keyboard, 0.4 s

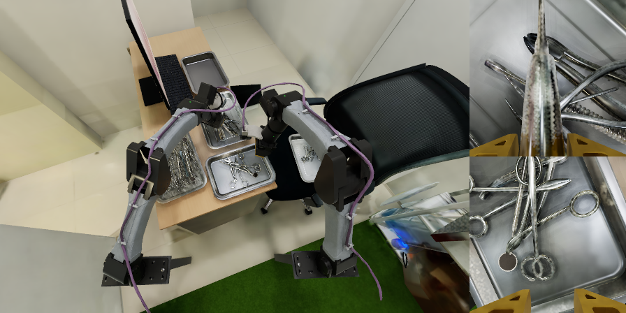R 89 632 341, -34 93 -15, 7 19 98, 21. L -80 680 524, 22 84 49, 90 1 -43, 24. Camera 736, 0 89 45, 100 0 0

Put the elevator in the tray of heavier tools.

R> a11 f4 s3 q3 L> d1 f5 w2 x4
